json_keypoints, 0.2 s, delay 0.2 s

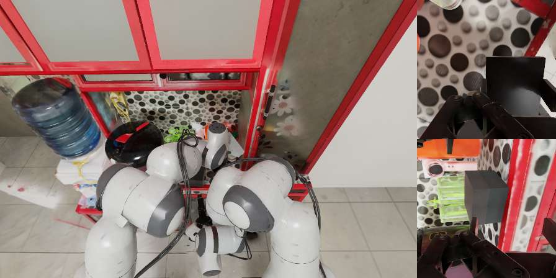R 394 28 47, 94 15 -31, -31 -5 -95, 80. L 533 -81 109, 3 -8 -100, -90 -44 1, 67. Camera -43 -24 1075, 63 1 -78, -1 -100 -1
{"right": {"points": [282.0, 9.6, 84.4, 409.9, 30.8, 94.4, 378.9, 25.5, -0.8]}, "left": {"points": [528.5, -70.7, 228.7, 493.5, -100.0, 109.4, 571.8, -61.7, 108.9]}}

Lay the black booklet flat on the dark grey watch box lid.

{"right": {"points": [282.1, 9.5, 84.3, 409.9, 30.7, 93.9, 379.1, 25.3, -0.6]}, "left": {"points": [523.8, -68.3, 223.5, 507.0, -87.1, 103.8, 549.6, -66.2, 103.9]}}
